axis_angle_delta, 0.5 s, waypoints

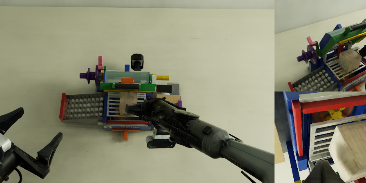R 302 -52 111, 56 31 -77, -9 95 31, 0. L 181 190 275, 81 -48 -32, -51 -86 -1, 99. Camera 3 2 849, 42 -3 -91, 0 -100 4

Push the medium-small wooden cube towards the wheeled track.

right position: 0.6 0.5 -1.0; rotation: 0.97 0.13 0.22 0.5
left position: 0.0 0.0 0.0; gripper: 10.0
